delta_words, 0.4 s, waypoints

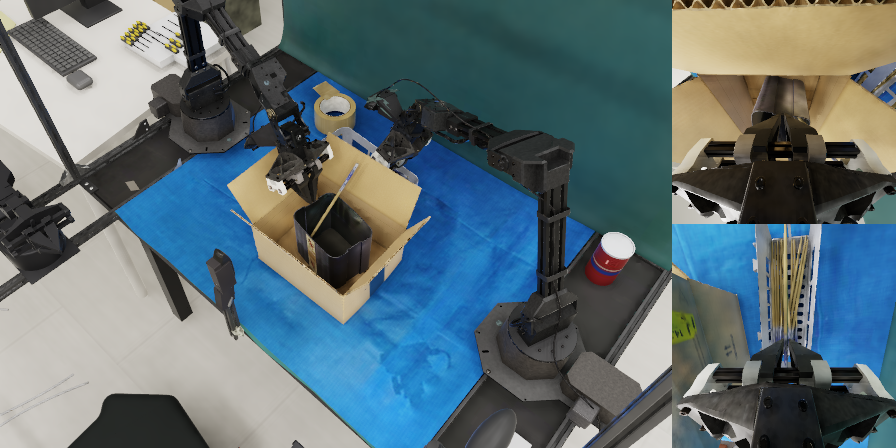R 122 974 922, -29 95 14, 71 12 69, 4. L -57 931 793, 21 94 -25, 65 5 75, 0. Camera 1074, 0 79 61, 100 0 0

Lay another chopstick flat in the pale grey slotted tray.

R left 4 down 50 near 8 tipaway 6 ccw 1 tipleft 2 close 4 L down 6 away 2 tipaway 1 ccw 1 tipleft 1
